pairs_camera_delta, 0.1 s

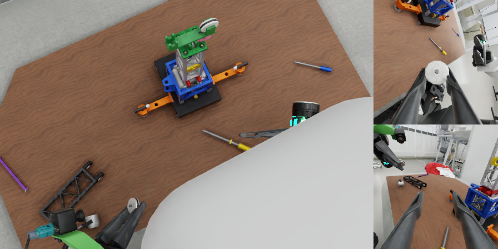R 94 36 681, -99 -10 -13, 9 -99 5, 35. L -81 126 674, 51 -69 51, 64 -8 -76, 23. Camera 817, 0 -17 -99

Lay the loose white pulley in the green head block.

R: position x=-13 y=+8 z=+0 rotation rx=+0.9 ry=-1.9 rz=-1.7 grip=+2 | L: position x=+11 y=-6 z=-1 rotation rx=+0.8 ry=+3.1 rz=+0.9 grip=-23
